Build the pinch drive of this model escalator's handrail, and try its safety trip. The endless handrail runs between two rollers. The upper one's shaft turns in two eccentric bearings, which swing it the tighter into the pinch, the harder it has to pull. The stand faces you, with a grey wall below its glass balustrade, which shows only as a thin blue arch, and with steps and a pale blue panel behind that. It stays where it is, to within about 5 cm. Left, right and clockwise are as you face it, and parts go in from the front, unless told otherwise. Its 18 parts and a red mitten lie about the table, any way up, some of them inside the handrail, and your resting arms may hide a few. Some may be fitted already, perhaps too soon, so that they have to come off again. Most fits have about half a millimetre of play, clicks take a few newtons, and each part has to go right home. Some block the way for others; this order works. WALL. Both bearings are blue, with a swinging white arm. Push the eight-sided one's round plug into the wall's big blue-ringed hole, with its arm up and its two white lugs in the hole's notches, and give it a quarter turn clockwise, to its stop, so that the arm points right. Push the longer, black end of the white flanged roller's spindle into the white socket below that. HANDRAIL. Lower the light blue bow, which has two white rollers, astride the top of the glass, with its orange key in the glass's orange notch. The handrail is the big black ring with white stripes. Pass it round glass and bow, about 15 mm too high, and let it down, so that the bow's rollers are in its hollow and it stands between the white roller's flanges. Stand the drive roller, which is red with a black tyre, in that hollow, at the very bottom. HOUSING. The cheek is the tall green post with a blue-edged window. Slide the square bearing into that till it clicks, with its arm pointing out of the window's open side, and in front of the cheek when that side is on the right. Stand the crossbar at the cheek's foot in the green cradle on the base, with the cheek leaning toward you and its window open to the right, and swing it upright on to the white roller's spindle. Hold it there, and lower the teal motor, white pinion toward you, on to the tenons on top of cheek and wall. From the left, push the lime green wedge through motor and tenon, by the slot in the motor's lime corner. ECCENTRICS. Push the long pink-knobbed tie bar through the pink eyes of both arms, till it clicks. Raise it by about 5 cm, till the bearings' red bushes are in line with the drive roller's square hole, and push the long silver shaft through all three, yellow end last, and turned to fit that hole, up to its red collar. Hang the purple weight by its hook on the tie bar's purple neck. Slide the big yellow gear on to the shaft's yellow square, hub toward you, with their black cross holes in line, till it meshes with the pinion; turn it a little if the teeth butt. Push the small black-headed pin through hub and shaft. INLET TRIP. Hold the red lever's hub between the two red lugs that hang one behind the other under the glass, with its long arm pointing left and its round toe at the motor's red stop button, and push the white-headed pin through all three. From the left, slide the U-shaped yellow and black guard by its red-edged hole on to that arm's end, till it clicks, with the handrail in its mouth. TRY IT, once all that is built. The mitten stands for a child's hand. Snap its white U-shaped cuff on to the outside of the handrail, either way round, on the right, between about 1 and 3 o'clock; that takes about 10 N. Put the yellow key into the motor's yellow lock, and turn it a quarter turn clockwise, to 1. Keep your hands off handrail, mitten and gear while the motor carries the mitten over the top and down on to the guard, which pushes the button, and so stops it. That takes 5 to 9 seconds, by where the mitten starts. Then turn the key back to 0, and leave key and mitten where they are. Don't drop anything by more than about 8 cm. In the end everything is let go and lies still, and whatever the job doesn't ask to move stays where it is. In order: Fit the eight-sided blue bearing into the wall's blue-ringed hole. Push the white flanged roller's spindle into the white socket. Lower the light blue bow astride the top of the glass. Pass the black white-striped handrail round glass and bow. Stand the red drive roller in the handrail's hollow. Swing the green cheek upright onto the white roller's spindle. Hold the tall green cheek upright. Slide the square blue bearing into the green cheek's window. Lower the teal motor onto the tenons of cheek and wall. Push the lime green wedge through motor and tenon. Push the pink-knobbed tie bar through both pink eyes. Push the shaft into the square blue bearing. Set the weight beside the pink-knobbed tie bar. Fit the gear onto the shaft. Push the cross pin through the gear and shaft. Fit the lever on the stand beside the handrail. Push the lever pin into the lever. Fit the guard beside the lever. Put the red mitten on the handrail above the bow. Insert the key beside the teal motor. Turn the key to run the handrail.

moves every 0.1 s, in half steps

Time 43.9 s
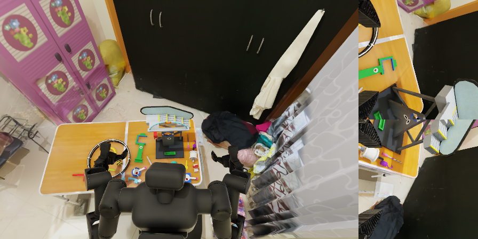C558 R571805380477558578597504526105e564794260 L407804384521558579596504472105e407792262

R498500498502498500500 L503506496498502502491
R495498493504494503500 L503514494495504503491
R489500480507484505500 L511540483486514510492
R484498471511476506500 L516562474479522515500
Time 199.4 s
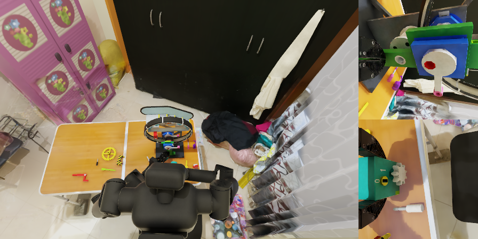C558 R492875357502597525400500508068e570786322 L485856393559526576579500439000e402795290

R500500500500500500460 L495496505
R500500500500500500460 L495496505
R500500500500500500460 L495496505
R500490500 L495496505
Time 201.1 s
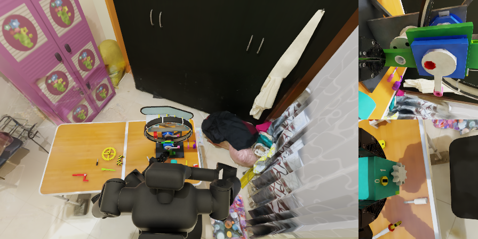C558 R492859355502597525400500508068e574783323 L485856393559526576579500439000e402795290

L495496505
L495496505
L495496505
L495496505
L495496505
R498492502 L495496505
R498484502498496502490 L495496505
R491460503495490505490 L495496505
R491440505495488505490 L497496506
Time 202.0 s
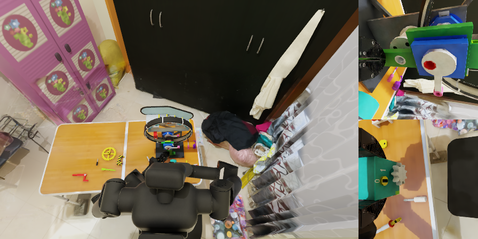C558 R491853354499598522400498503068e576781326 L485856393559526576579500439000e402795290

R488426512495486507490 L495496505
R488426512491484509490 L495496505
R489420519487482506490 L495496505
R488416523485480504490 L495496505
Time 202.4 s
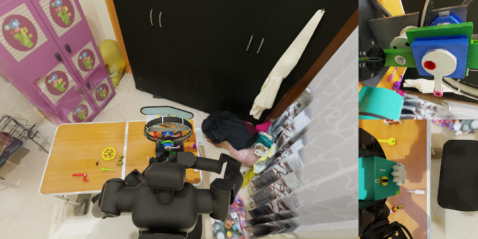C558 R489838355492599511401493491068e577774333 L485856393559526576579500439000e402795290

R487406530484478500490 L495496505
R487398530483478495490e470426578 L495496505
R487394532492488489490e462422575 L495496505
R493394533503494482490 L495496505
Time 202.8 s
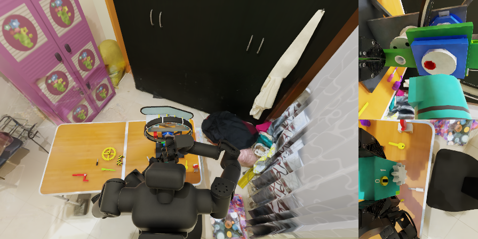C558 R487818360498600499402498480068e572761346 L485856393559526576579500439000e402795290

R490410525516502488490 L495496505
R490422527529512494490 L495496505
R493446517530514501490e507452519 L495496505
R495466517532512505490e516456513 L495496505
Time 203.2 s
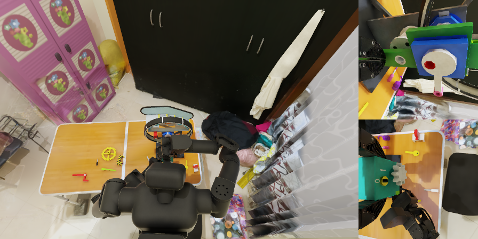C558 R486804365501598518401503490068e570753351 L485856393559526576579500439000e402795290

R507484523527510506490 L495496505
R503492519521508507490 L497496506
R503500533512506504490e513466506 L495496505
R500504542e508450515 L495496505
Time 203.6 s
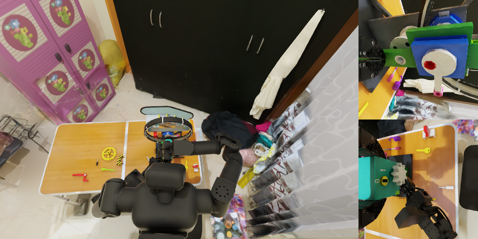C558 R485803371498596529400499495068e572748352 L485856393559526576579500439000e402795290

R506498566 L495496505
R502498565 L495496505
R498500564 L495496505
R496498564e490462513 L495496505
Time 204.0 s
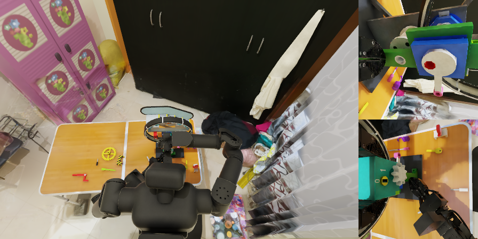C558 R485803384498595530400500495068e572742354 L485856393559526576579500439000e402795290

R499498561e490460513 L495496505
R501498561 L495496505
R499500544 L495496505
R499500532 L495496505
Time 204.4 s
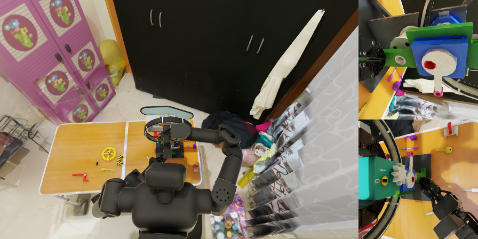C558 R485802394499595530400500495068e569737356 L485856393559526576579500439000e402795290

R499502518 L495496505
R498502510 L495496505
Re500486502 L495496505
Re500486502 L495496505
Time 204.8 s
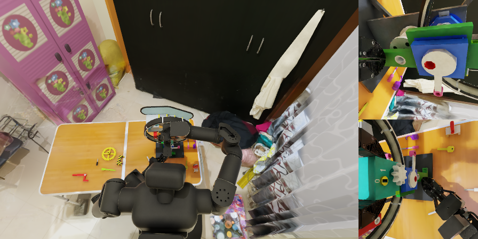C558 R485802396498595530400500496068e569736356 L485856393559526576579500439000e402795290

L495496505
L495496505
L495496505
L495496505
L495496505
L495496505
L495496505
L495496505
L495496505
L495496505
L495496505
R498500502 L495496505
R498500502500502502490 L495496505
R499502506496502501490 L495496505
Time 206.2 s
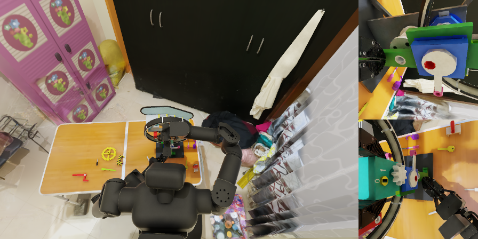C558 R485803396498595530400500496068e568735357 L485856393559526576579500439000e402795290

R499506508494500501490 L495496505
R498506510494500501490 L495496505
R499504508494502501490 L495496505
R498504512494502499490 L495496505
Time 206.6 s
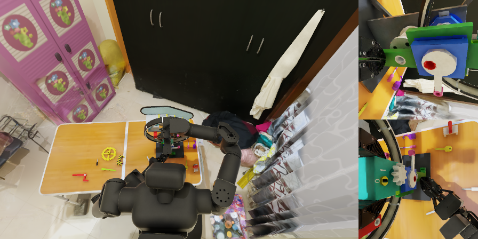C558 R485804397499597525400500496068e567735357 L485856393559526576579500439000e402795290

R497502508e489488504 L495496505
R499500504 L495496505
L495496505
L495496505
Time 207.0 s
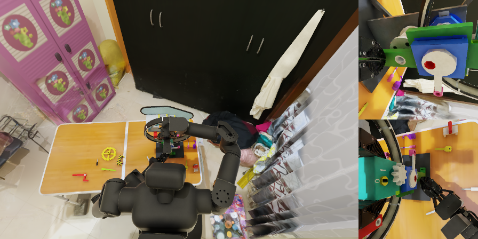C558 R485804398499597524400500496068e566734358 L485856393559526576579500439000e402795290

L495496505
L495496505
L495496505
L495496505
L495496505
L495496505
L495496505
L495496505
L495496505
L497496506
R500504502 L495496505
R500508502498500500490 L495496505
R500512502 L495496505
R498514500498500500490 L495496505
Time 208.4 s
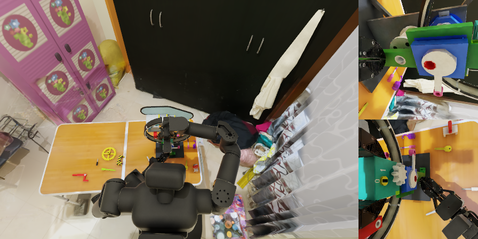C558 R485805399499597523400500497068e566734358 L485856393559526576579500439000e402795290

R498514498498498500490 L495496505
R498512500498498500490 L495496505
R498512500496500499490 L495496505
R498510498 L495496505
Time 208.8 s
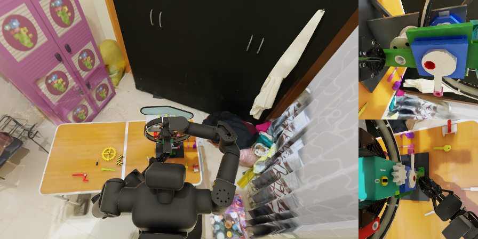C558 R485807399499598522400500496068e565735358 L485856393559526576579500439000e402795290

R498506498 L495496505
R499506496 L495496505
R501506496 L495496505
R500506498 L495496505
R498506498 L495496505
R498506498 L495496505
R500504498 L495496505
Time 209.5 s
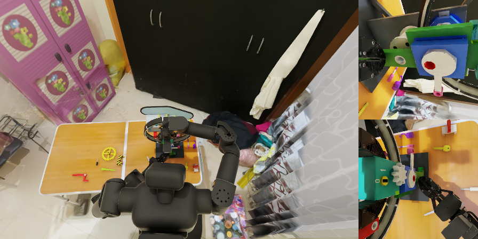C558 R484808399499598521400500496068e564735358 L485856393559526576579500439000e402795290

L495496505
L495496505
L495496505
L495496505
L495496505
L496498499
L499498496
L499498492
L500500488
L502502484
